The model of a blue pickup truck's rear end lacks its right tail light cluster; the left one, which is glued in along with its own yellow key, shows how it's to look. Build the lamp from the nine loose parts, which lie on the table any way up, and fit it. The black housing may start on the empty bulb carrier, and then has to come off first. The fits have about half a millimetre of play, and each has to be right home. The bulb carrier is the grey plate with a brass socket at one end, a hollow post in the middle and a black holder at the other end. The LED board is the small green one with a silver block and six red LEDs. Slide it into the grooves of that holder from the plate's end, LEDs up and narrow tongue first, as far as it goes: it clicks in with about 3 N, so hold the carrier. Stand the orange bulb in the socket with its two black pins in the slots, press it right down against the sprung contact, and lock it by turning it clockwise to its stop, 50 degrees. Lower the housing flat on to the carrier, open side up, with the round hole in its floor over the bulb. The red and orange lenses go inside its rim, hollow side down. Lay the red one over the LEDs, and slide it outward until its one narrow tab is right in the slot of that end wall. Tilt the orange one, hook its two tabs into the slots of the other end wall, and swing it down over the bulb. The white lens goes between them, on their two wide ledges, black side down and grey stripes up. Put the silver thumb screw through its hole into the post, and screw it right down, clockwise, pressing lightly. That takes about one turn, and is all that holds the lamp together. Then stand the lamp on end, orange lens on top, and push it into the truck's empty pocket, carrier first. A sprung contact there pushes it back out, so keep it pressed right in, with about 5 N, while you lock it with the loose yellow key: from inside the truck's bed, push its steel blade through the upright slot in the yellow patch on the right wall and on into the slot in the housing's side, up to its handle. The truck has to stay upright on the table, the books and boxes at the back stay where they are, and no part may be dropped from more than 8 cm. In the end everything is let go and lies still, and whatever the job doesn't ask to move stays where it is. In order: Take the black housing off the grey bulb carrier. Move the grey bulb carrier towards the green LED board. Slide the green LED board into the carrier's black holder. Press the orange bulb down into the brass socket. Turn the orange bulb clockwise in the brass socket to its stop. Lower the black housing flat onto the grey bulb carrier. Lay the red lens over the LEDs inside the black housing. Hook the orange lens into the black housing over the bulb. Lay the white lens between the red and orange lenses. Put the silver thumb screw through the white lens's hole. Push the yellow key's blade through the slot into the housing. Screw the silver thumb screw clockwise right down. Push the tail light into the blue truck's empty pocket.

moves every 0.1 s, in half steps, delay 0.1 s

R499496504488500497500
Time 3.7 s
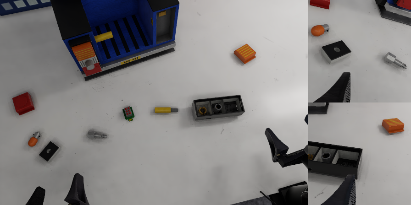C567 R586642298472538588595497532100 L453644265494542591591464523100

R496494507477500493500
R494488517465500492500
R490486526461500491500
R486490534458504497500
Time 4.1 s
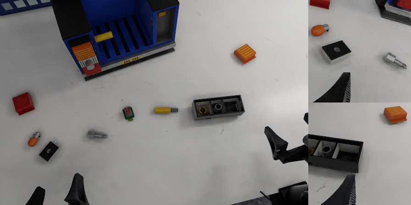C567 R585642300474554580595499532100 L453644265494542591591464523100

R484494535456508503500
R482498533459514511500
R481502531462520516500
R480502524465524521500
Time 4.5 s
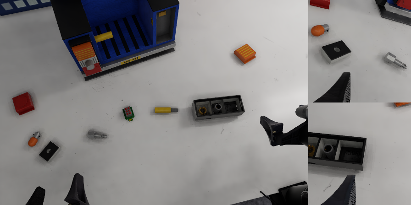C567 R583641305476569568596507527100 L453644265494542591591464523100

R480502518468526524500
R480500514470526522500
R479500512472528524500
R477502511472530524493
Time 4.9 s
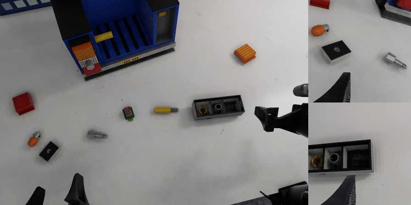C567 R580642308476578558597523510100 L453644265494542591591464523100

R477502511472530524493
R477502511470532522493
R477502511471530520500
R475504511471532520494
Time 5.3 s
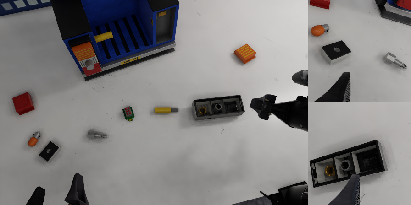C567 R577643309475583550593535488092 L453644265494542591591464523100

R475506511471532520500
R473508510471532518495
R473508510469532518500
R474508508470534516495
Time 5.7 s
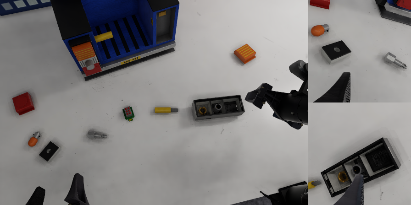C567 R573644311474588541584541465085 L453644265494542591591464523100

R474508508470534516500
R474510508470534514494
R472512508470534514500
R472512508469534511495
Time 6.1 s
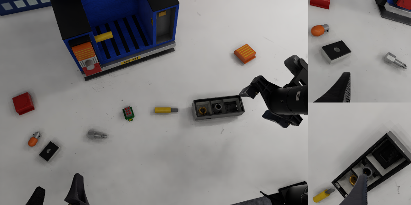C567 R569646312474591531571540442078 L453644265494542591591464523100

R472512508469534511500
R472514506469534510500
R470514506469534510500
R470516504470536508500
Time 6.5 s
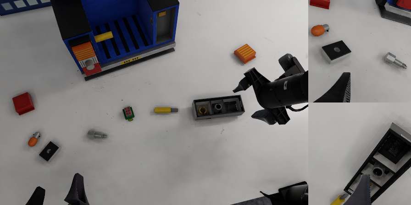C567 R564649314473594520554531422075 L453644265494542591591464523100

R470516504470536506500
R470518504470536506500
R472518504468536505500
R482512500477524503500
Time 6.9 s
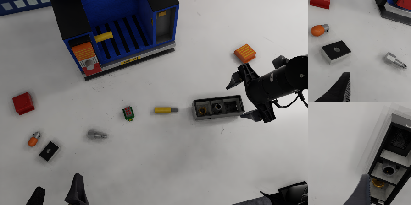C567 R560652316473596511534520408075 L453644265494542591591464523100

R482510498479520502500
R482510498482518500500
R482512498482520500500
R486508497485516501500
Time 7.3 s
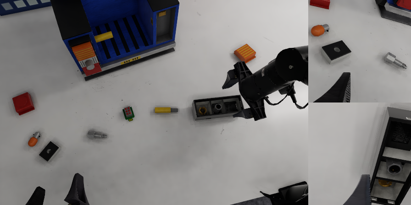C567 R557653316473596505523511403075 L453644265494542591591464523100

R486508497485514501500
R484508497484514500500
R482510498482516500500
R486508497486514499500
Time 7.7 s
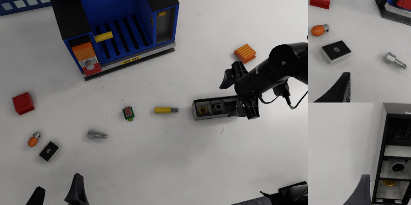C567 R555655316473596501516505401075 L453644265494542591591464523100

R493506496490508500500
R495502495494502499500
R497500495
R497500495
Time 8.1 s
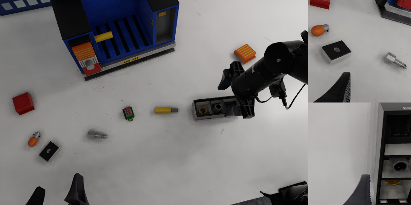C567 R554655316473596499511502401075 L453644265494542591591464523100

R499502496
R499502496
hold
hold
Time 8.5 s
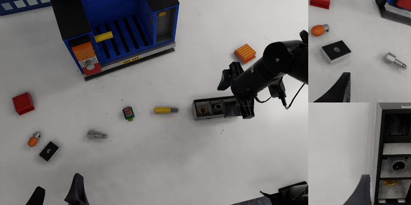C567 R554656316474596497511500401075 L453644265494542591591464523100

hold
hold
R498522500
R494540499
R494538499
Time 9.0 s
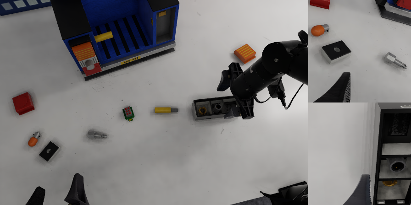C567 R554658315474597496511499401075 L453644265494542591591464523100

R494540501
R493536503
R493536503
R494532501
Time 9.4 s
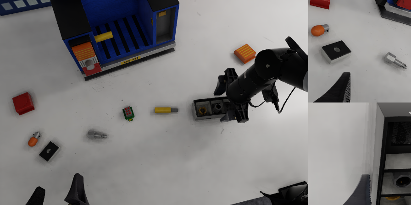C567 R553663315475597496511498401075 L453644265494542591591464523100

R494528501
R496518501
R498516502
R498518502
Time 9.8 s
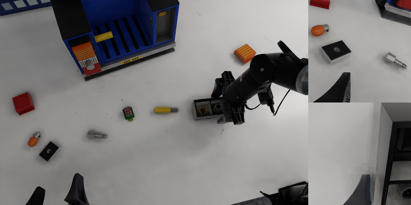C567 R552666315474597496511499401075 L453644265494542591591464523100

R496522501
R496522501
R496516501
R498510502
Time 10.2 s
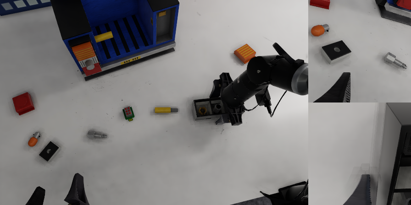C567 R551669315474597496511499401075 L453644265494542591591464523100

R500506500
R500506500
R502506500
R502504500
hold
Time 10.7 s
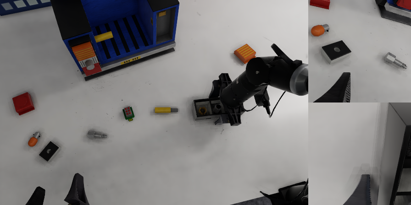C567 R551670315474597496511499401075 L453644265494542591591464523100

R500502500502502500466
R500502500500502500466
R500500500500500500480
R500498500500500500489
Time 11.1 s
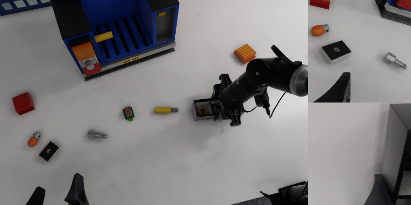C567 R551670315474597497511500401052 L453644265494542591591464523100

R500500500500500500489
R500500500500500500489
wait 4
R500482502
R501466504502500500490
R501446504
R503432505
R521424507502504498490
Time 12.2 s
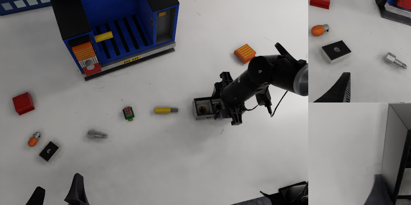C567 R551666315473596497511500401052 L453644265494542591591464523100

R541424507502506498490
R566450507500512498490
R584478509500514498490
R591500506500514498490
